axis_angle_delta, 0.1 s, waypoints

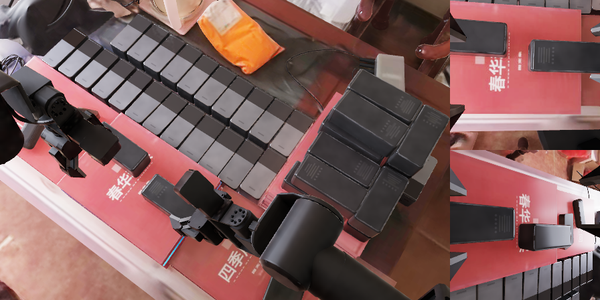R 408 186 148, 24 66 -71, 94 -34 0, 62. L 445 382 195, -6 -16 -99, -94 35 0, 69. Camera 207 55 994, 37 10 -92, 25 -97 0

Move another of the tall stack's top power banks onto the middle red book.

right position: 2.5 -4.5 2.9; rotation: -0.08 -0.29 -0.95 0.7; gripper: 7.4
left position: 0.0 0.0 0.0; rotation: 0.83 -0.10 0.55 0.3; gripper: 6.9
